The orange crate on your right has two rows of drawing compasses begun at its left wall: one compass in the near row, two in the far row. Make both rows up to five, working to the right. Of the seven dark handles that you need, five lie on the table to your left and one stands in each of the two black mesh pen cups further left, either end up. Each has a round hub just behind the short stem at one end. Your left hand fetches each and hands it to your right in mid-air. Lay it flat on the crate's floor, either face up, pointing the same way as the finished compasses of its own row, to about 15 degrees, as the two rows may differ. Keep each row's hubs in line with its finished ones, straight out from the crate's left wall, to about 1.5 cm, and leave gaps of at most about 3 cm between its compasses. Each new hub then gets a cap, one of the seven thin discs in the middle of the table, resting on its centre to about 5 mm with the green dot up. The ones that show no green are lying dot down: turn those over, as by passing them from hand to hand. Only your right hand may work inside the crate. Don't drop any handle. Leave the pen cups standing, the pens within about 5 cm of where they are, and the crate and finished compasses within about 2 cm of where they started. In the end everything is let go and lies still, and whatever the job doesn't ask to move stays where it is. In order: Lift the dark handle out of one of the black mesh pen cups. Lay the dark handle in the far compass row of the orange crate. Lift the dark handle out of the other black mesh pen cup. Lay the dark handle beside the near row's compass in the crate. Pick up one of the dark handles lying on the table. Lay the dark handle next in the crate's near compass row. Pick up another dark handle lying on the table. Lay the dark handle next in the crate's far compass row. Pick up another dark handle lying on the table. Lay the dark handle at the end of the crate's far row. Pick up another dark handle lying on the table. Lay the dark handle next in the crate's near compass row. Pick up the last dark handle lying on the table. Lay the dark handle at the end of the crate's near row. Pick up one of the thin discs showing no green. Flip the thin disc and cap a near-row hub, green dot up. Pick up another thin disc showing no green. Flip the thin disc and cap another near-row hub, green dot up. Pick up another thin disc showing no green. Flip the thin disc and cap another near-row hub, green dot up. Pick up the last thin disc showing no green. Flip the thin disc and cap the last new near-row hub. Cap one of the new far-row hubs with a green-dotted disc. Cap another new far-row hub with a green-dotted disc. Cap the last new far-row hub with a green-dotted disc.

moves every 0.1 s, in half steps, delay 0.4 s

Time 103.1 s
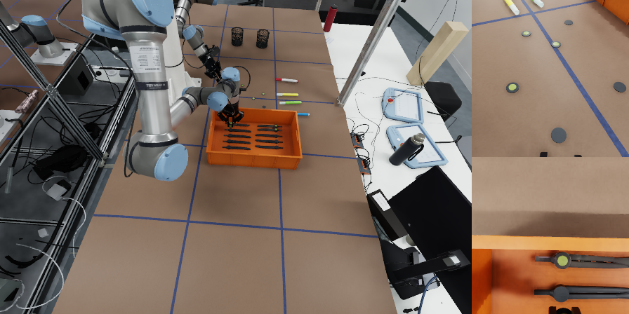C555 R501738467500600499600500495020 L485740559554579471452500412030

R500522504 L517534491
R500514504 L510526495
R500506504 L506518498
R500504504 L504510500
R502500504 L504506500
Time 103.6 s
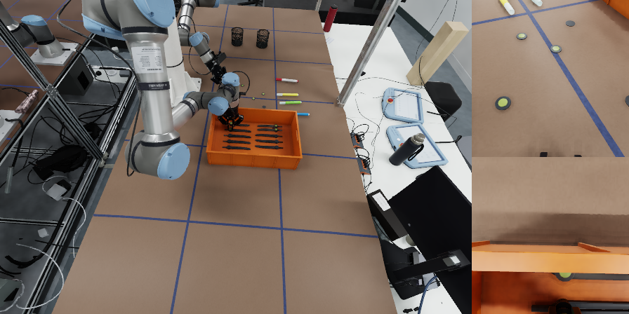C555 R501746468500600499600500495020 L493746554554579471452500412030

R502500502
hold
hold
hold
L502500500500500500470
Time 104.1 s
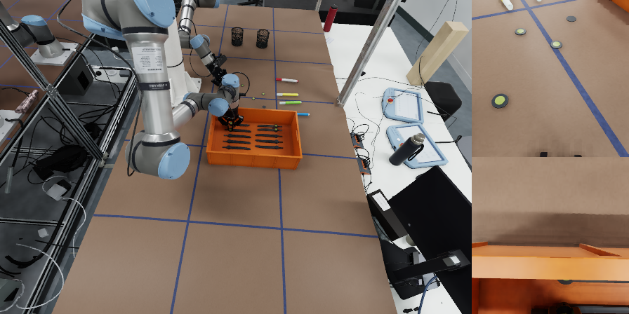C555 R500747469500600499600500495020 L494749554554579471452500412030

L502500500500500500470
L502500502500500500470
hold
L500502502500500500480
L500502502500500500481
